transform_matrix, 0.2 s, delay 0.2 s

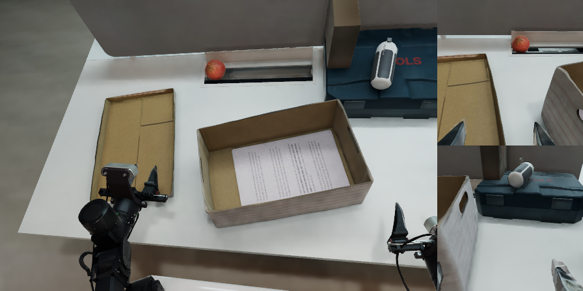R 243 -274 156, 98 14 -13, 15 -99 0, 88. L 288 343 197, 97 -4 -25, -4 -100 1, 51. Camera -4 -14 879, 46 22 -86, 12 -97 -19
right matrix: 0.131 0.146 0.981 0.243 0.020 -0.989 0.144 -0.274 0.991 0.001 -0.132 0.156; gripper: 0.088
left matrix: 0.252 -0.044 0.967 0.288 -0.005 -0.999 -0.044 0.343 0.968 0.006 -0.251 0.197; gripper: 0.051

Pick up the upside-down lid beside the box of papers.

left matrix: 0.425 -0.022 0.905 0.318 0.004 -1.000 -0.026 0.392 0.905 0.015 -0.424 0.190; gripper: 0.050
